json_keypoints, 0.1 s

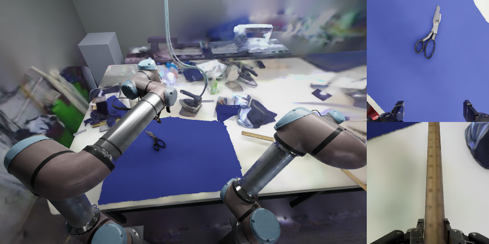R 466 -697 75, 16 38 -91, 90 -44 -3, 31. L 534 81 318, -10 -15 -98, 81 -58 1, 87. Camera -103 14 969, 67 -4 -74, -8 -100 -2
{"right": {"points": [446.5, -742.3, 184.9, 442.7, -685.8, 76.1, 488.4, -708.3, 74.7]}, "left": {"points": [546.0, 98.3, 435.9, 578.0, 49.7, 318.2, 491.0, 111.7, 317.4]}}

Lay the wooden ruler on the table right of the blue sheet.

{"right": {"points": [371.1, -820.6, 147.8, 385.1, -766.0, 41.4, 403.2, -774.6, 41.2]}, "left": {"points": [546.0, 98.2, 436.1, 578.3, 49.4, 318.4, 490.7, 111.8, 317.6]}}
